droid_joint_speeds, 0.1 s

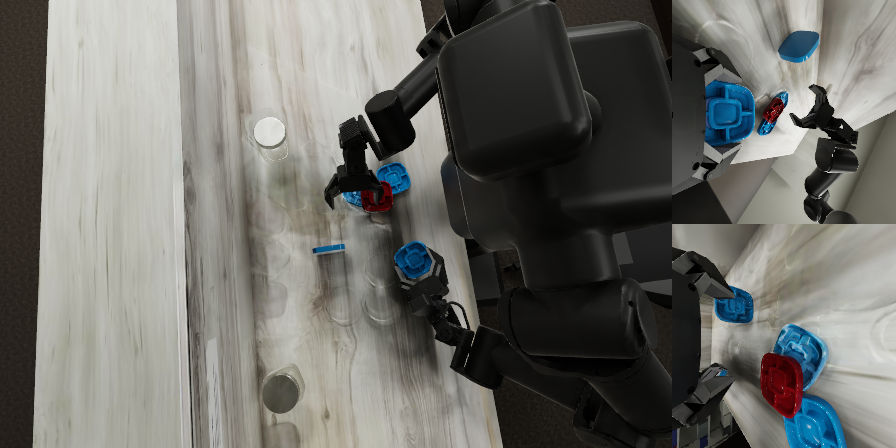R joints 22 -28 30 -127 -145 -31 -64, 207 -51 82, 1 62 -79, -100 0 -2, 107. L joints 50 38 -18 -104 19 -13 -42, 74 94 74, 23 -92 -33, -81 -37 45, 89. Camera 286 166 1024, -3 -19 -98, -99 12 0

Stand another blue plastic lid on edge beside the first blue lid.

[0.26, -0.14, -0.08, -0.18, 0.05, -0.02, 0.10, 0.00, 0.16, 0.01, 0.17, 0.02, 0.70, 0.16, -0.22, 0.26]
